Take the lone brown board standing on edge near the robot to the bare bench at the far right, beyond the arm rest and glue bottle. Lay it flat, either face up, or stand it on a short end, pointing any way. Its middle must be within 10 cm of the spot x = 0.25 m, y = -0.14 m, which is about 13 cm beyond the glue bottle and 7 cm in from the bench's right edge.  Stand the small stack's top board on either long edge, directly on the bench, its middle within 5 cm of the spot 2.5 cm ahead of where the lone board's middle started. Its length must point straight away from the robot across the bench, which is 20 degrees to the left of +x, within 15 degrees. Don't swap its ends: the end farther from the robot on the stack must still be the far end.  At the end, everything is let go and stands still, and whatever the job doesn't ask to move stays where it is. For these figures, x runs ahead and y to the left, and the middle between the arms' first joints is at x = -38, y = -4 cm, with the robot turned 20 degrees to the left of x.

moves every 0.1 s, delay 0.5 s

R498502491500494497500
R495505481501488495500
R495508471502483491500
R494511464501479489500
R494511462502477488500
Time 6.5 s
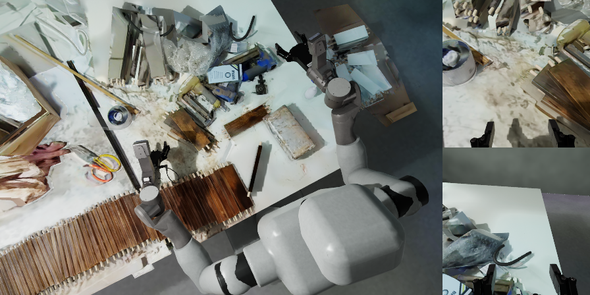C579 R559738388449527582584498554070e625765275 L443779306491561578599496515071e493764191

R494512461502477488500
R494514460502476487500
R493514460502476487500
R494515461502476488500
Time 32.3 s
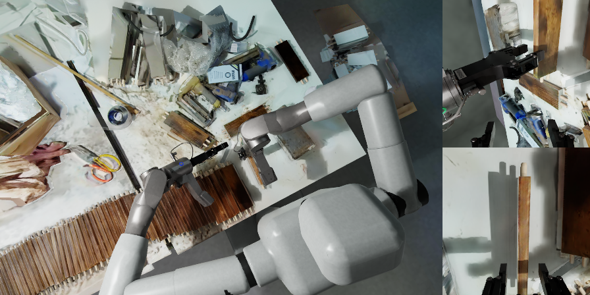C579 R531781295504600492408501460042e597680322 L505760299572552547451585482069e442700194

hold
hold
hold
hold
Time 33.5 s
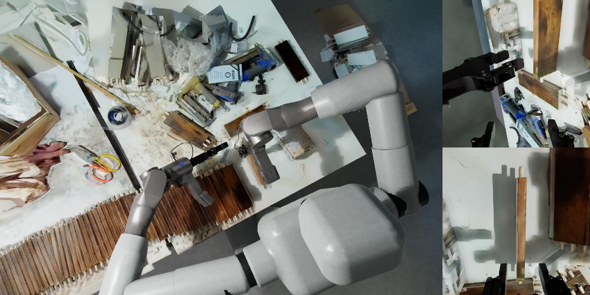C579 R531773295504600492409500460042e599674321 L505760299572552547451585482069e442700194

done
